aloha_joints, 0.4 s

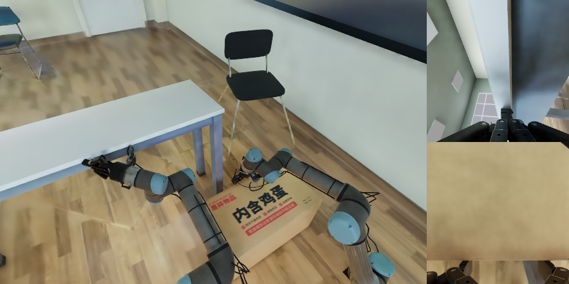R joints 107 -57 59 -106 -94 15, 716 -11 280, 26 1 -97, -4 100 0, 87. L joints 91 -48 29 -173 -45 -81, 810 693 746, 67 72 15, 10 11 -99, 0. Camera 30 570 1442, 63 -36 -69, -50 -87 0
[1.595, -0.838, 0.512, -3.026, -0.788, -1.422, 0.01, 1.867, -1.002, 1.026, -1.847, -1.640, 0.254, 0.99]

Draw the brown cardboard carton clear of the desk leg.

[1.596, -0.838, 0.517, -3.024, -0.793, -1.422, 0.00, 1.896, -1.063, 1.124, -1.883, -1.642, 0.259, 1.00]
